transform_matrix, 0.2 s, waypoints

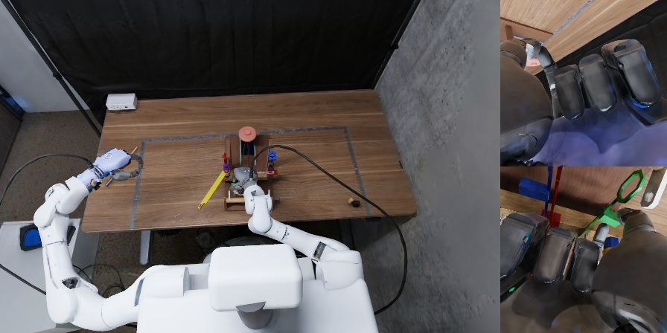R 477 60 85, 5 23 -97, -96 27 2, 19, tips -58 -152 235, -55 -176 234, -27 -148 136, -6 -149 133, 15 -156 127. L 464 399 272, 19 -38 -91, 96 -14 26, 0, tips -45 170 221, -48 175 224, -23 156 128, -5 159 123, 14 165 116. Camera -113 17 1304, 48 -2 -87, -4 -100 0
right matrix: -0.271 -0.961 0.048 0.477 -0.935 0.275 0.225 0.060 -0.230 0.016 -0.973 0.085; gripper: 0.019; thumb: -0.058 -0.152 0.235; index: -0.055 -0.176 0.234; middle: -0.027 -0.148 0.136; ring: -0.006 -0.149 0.133; little: 0.015 -0.156 0.127
left matrix: 0.227 0.955 0.189 0.464 0.916 -0.143 -0.376 0.399 -0.332 0.258 -0.907 0.272; gripper: 0.000; thumb: -0.045 0.170 0.221; index: -0.048 0.175 0.224; middle: -0.023 0.156 0.128; ring: -0.005 0.159 0.123; little: 0.014 0.165 0.116

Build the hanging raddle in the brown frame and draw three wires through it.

right matrix: -0.271 -0.962 0.047 0.477 -0.934 0.274 0.227 0.060 -0.231 0.017 -0.973 0.085; gripper: 0.021; index: -0.055 -0.175 0.234; middle: -0.027 -0.148 0.137
left matrix: 0.227 0.956 0.186 0.464 0.915 -0.144 -0.376 0.397 -0.333 0.256 -0.908 0.271; thumb: -0.045 0.169 0.221; index: -0.047 0.174 0.223; ring: -0.004 0.159 0.124
